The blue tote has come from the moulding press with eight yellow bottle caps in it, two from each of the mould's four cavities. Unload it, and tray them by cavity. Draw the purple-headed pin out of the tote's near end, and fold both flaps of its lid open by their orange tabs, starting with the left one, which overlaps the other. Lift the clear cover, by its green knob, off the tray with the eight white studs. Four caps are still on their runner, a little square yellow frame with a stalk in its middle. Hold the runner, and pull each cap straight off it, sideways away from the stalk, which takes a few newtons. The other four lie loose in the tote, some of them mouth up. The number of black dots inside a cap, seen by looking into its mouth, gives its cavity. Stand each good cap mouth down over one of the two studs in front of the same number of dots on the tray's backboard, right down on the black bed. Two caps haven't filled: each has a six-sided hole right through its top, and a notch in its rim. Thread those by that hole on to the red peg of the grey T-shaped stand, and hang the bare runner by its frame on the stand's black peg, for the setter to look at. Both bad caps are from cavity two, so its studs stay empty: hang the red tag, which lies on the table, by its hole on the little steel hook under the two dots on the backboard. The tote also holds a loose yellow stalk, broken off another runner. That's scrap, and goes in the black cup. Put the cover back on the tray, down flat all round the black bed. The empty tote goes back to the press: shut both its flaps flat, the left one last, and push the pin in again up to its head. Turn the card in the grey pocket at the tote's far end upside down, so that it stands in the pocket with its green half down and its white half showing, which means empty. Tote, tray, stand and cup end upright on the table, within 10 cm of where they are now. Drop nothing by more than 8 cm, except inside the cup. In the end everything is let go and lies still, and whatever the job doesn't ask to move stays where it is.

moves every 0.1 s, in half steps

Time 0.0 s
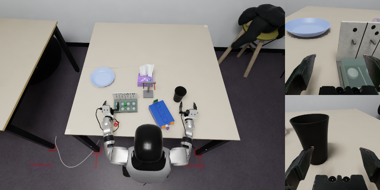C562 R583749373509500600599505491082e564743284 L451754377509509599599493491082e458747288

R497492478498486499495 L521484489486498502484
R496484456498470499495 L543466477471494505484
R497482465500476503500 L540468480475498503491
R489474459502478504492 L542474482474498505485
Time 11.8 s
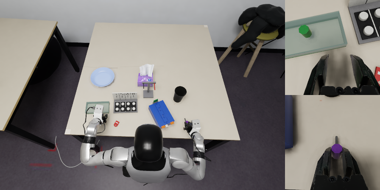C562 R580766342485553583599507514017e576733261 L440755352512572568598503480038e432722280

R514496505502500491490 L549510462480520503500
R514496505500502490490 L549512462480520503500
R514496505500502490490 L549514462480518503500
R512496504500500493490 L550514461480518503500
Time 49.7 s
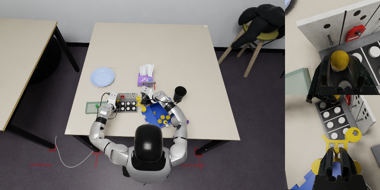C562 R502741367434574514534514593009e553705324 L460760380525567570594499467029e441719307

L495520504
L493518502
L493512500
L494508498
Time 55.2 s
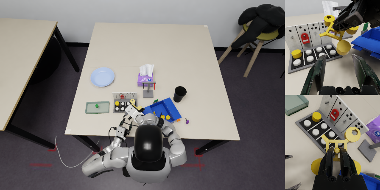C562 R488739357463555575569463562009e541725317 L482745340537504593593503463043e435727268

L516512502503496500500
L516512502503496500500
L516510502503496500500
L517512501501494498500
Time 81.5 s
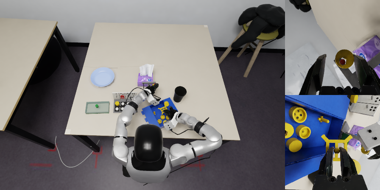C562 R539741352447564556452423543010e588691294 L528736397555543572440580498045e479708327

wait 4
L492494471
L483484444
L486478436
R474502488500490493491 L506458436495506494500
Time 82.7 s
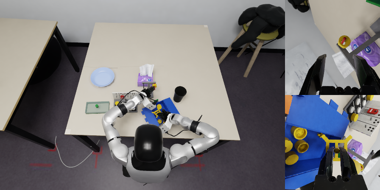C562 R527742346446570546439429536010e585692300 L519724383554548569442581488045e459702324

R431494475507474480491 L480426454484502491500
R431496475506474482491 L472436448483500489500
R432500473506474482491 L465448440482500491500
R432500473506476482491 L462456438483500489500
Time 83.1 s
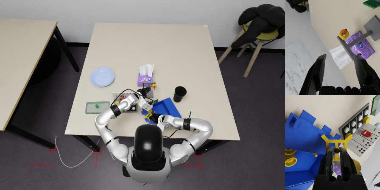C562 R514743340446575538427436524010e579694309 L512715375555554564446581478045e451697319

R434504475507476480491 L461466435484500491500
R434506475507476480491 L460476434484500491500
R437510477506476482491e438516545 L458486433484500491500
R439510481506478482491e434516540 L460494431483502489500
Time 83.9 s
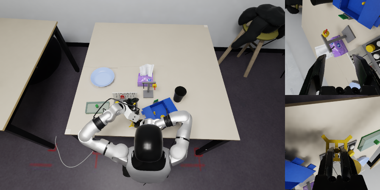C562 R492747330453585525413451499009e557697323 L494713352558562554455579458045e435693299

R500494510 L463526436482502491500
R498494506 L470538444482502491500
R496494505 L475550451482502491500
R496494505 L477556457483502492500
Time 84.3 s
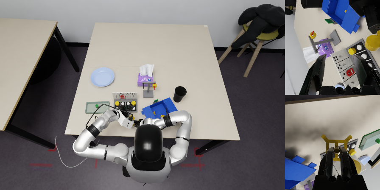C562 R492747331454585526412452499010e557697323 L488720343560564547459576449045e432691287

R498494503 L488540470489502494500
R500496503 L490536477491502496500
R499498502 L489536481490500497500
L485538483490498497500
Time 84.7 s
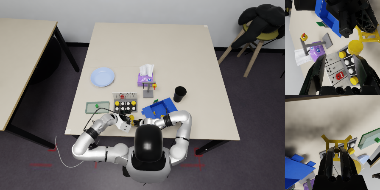C562 R492746331453584527412452499010e557697323 L486726339562565543461574445045e432690283

L488532486491498498500
L489528489
L490524490496500499500
L490522490
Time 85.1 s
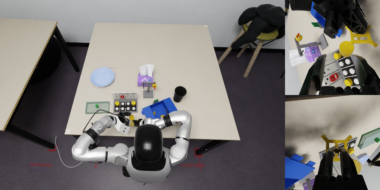C562 R492746332453584527412452498010e557697323 L485730337563565541462573443045e432690282

L490522490496500499500
L489520491494498501500
L490520493494498501500
L491514496
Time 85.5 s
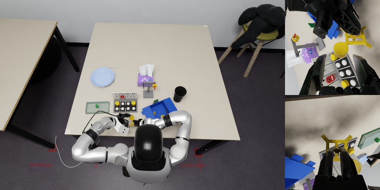C562 R492746332453584527412452498010e557697323 L484732336564566540462572442045e432690282

L492510497
L493506500
L493506500
L494506498
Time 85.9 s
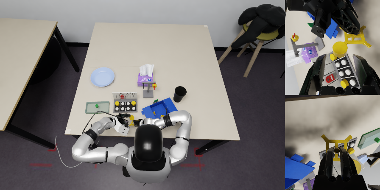C562 R492746332453584527412452498010e557697323 L483732336564566540462572441045e432690282

L494508498
L496504499
hold
hold
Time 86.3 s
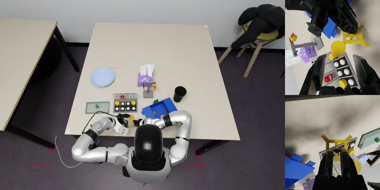C562 R492746332453584527412452498010e556697323 L483733336563567540462571441045e432690282

hold
L513514510496498499500
L527526518494496498500
L533530523496496499500
L527526521
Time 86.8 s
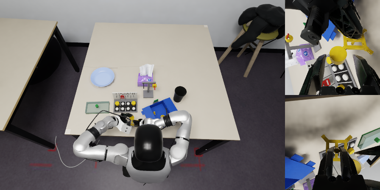C562 R492746332453584527412452498010e556697323 L487738339563567538464569438045e431693287

L517516513502498501460
L508506506502498501460
L503500502503500500469
L503500500502500501472
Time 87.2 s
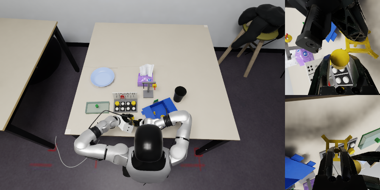C562 R492746331454585527412452499010e556697323 L488739340563567540465570437029e431695289

L503500500502502501472
L501500498500502500472
R502504497498498499491 L500496503503500500490
R505510494495498496491 L500492507506498499490
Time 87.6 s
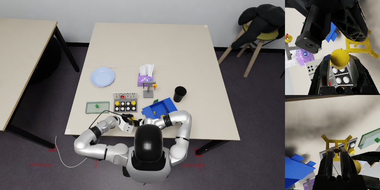C562 R492746331454584527412452498010e556697323 L488739340563567540465570438029e431695290

R509514489495498494491 L499490512506498499490
R513518487493498492491 L495486516508496499490
R515522484492498491491 L497484518508496499490
R516526479490498490491 L496480522511494499490
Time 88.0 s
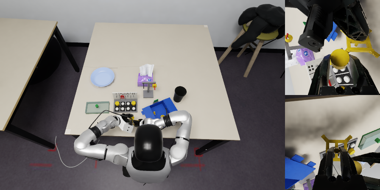C562 R492747331455585526412453498010e556697323 L488738341563566541465571439029e431695290

R518528476490498487491 L493478525512492497490
R514524478489498489491 L494482521511494499490
R513518487492500491491 L496486512508498499490
R513520487490500493491 L497486513508498499490
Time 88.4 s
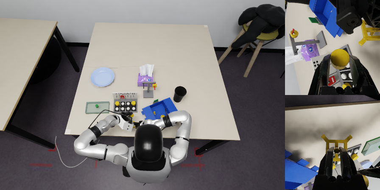C562 R494750329458588523410457497010e556697323 L487736343562564546468574441029e431695289

R514522485489500491491 L496486515508496499490
R514520485490502493491 L497486513506496499490
R510514490492502494491 L497488510
R509512492494502495491 L498488506
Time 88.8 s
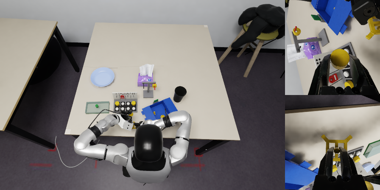C562 R495751328459589522409459497010e556698323 L487735345561563548468575442029e431694289

R509510492494502495491 L499490504
R508510493494502495491 L500490503
R508510493492502497491 L499492504
R505508494494502498491 L500492503
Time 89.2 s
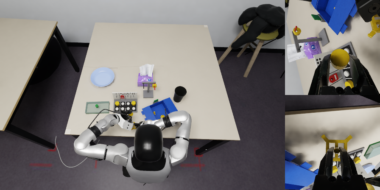C562 R495752327460589521409460497010e556698323 L487735345561563548468575442029e431694289

R505506494 L500494503
R504502498 L500494503
L500494503
L502496501
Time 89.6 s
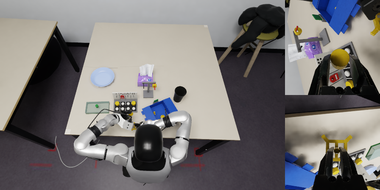C562 R495752327461590519408460499010e556698323 L487734345561563549468575442029e431694289

hold
hold
hold
hold
R503486525511508506491 L495502516492492494490
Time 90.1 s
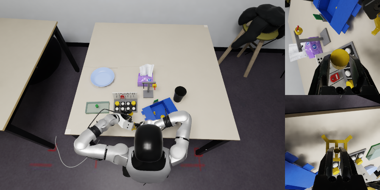C562 R496752327461590520408460500010e557698323 L487734346561562549469575442029e431695290

R508474549524516511491 L491502531481486488490
R508462569535520517491 L488512541475478483490
R506456575542518517491 L492518544472476481490
R506454580544518518491 L493524542469474481490
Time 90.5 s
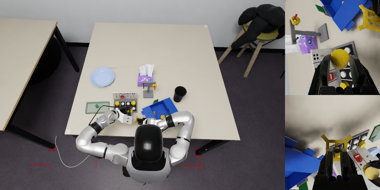C562 R499748337459583537412454506010e560697322 L486736352561563547484569429029e432698295

R506452580544516518491 L490528543469472481490
R508454582545518517491 L491528541469472481490
R509456580545518517491 L488528541469472481490
R512462583545520517491 L491526541467474480490
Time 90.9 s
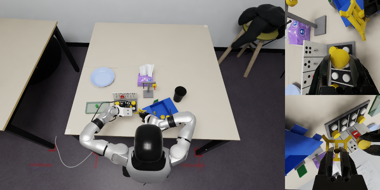C562 R501742350458570558417445506010e562697321 L485741359561565545503555416029e434702301

R515464582545518517491 L491526541469474481490
R518468582545518517491 L491524541469472481490
R519470580545518517491 L492522544470472480490
R518476579545518517491 L494520544470474480490
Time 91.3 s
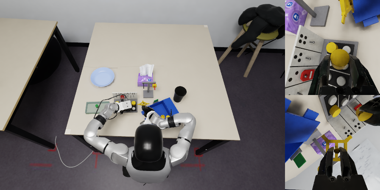C562 R506740363462552576423436506010e562702321 L483747366561567541522535409029e438707307

R516476581547518518491e491546498 L492516547473474479490
R508478582548518517491 L490516546472472481490
R496476580548518517491 L493516542473474479490
R491470558537510511491 L494506531483482487490
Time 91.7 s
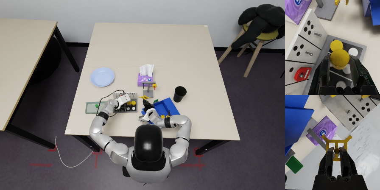C562 R508742375469533589430429502010e559710321 L482752373563567539539516409029e443711312

R491470551528506506491 L497504528486484489490
R490472546522502504491 L498502526487486490490
R486480545519502505491 L502506527486488489490
R492486537513502503491 L496502522489490491490
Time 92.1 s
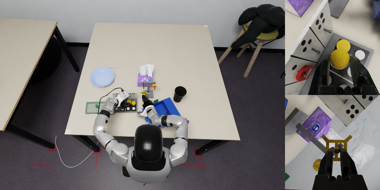C562 R506739383470522593432427495010e555713321 L481755377563568539548506412029e447713315

R494488521509502502491 L501506516493492492490
R498494509 L501508511496496495490
R496494502 L506508509498498496490
R497496500 L505510506498500496490
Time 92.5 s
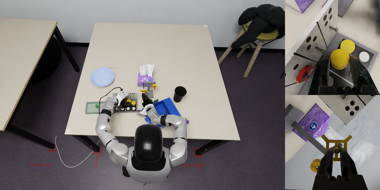C562 R506738385471520594432427495010e553714321 L481757378563567539552501414029e449714317

R497496500 L502510507497498498490
R497496500 L504512505
R497496500 L501508506
R497496500 L503502502
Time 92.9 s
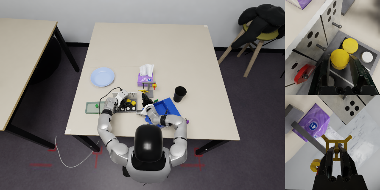C562 R506738385471520594432427495010e553714321 L481759379563567539553499415029e451716318

R497496500 L504500501
R497496500 L507498500
R497496500 L506496502
R497496500 L506496502
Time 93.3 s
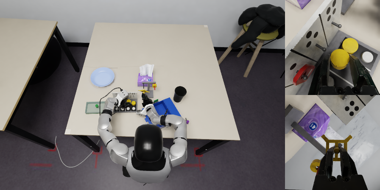C562 R506738385471520594432427495010e553714321 L481759379563567539553499415029e452716318

L504496501
L504496501
L503498500
hold
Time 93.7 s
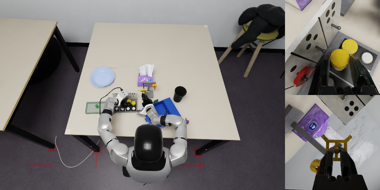C562 R506738385471520594432427495010e553714322 L481759379564567538552499415029e452716318

hold
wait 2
R498498509 L500506500
R498500516 L500514500
R499500522 L498520499497498500490
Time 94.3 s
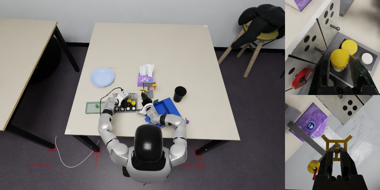C562 R505738386471519594432427493010e552714322 L482760379564567538552500414029e452716318

R504504521 L497526498
R504504521 L497520498
R504504521 L498514496
R504502521 L495508496
